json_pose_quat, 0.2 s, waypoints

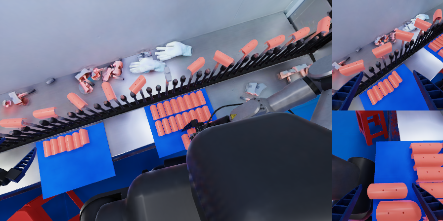R 144 -45 38, -6 70 -71, 100 8 0, 101. L 244 510 315, 71 -40 -57, -50 -87 -1, 102. Camera 124 66 843, 23 -6 -97, -23 -97 0
{"right": {"position": [0.144, -0.045, 0.038], "rotation": [0.281, -0.627, -0.680, -0.256], "gripper": 0.101}, "left": {"position": [0.244, 0.510, 0.315], "rotation": [0.114, 0.856, -0.232, 0.447], "gripper": 0.102}}

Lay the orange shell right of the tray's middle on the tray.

{"right": {"position": [0.145, -0.046, 0.066], "rotation": [0.280, -0.629, -0.678, -0.257], "gripper": 0.102}}
